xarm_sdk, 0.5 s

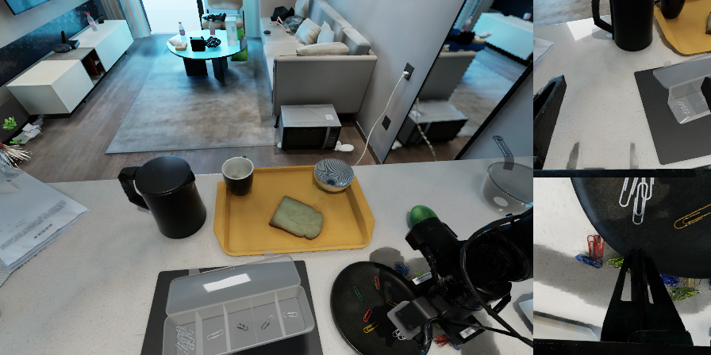R 280 -277 55, -4 -10 -99, 93 36 -7, 0. L 148 322 285, 96 -7 -26, -10 -99 -8, 101. Camera 170 37 573, 68 -1 -74, 0 -100 0
right.set_servo_cartesian([280.0, -277.3, 55.2, -175.8, 4.2, 111.3])
right.set_gripper_position(0)
left.set_servo_cartesian([148.0, 321.9, 284.6, -164.0, -74.0, -21.0])
left.set_gripper_position(850)

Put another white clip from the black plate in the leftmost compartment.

right.set_servo_cartesian([264.1, -270.8, 47.3, -174.2, 6.8, 100.6])
left.set_servo_cartesian([147.9, 321.6, 281.6, -164.1, -74.1, -21.1])
